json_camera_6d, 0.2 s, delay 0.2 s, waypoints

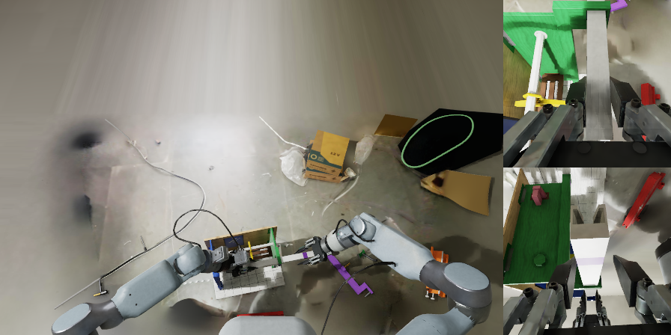R 176 343 1317, -68 49 56, 20 85 -49, 40. L 14 364 1304, 70 24 67, 20 84 -51, 21. Camera 1564, -2 -50 -87
{"right": {"position": [0.176, 0.343, 1.317], "rotation": [0.710, 0.222, 0.668, 0.200, 0.846, -0.495], "gripper": 0.040}, "left": {"position": [0.014, 0.364, 1.304], "rotation": [0.683, -0.488, -0.543, 0.196, 0.839, -0.508], "gripper": 0.021}}

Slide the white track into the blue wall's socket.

{"right": {"position": [0.195, 0.327, 1.302], "rotation": [0.711, 0.212, 0.670, 0.207, 0.848, -0.488], "gripper": 0.041}, "left": {"position": [0.013, 0.365, 1.305], "rotation": [0.686, -0.488, -0.540, 0.197, 0.839, -0.507], "gripper": 0.017}}
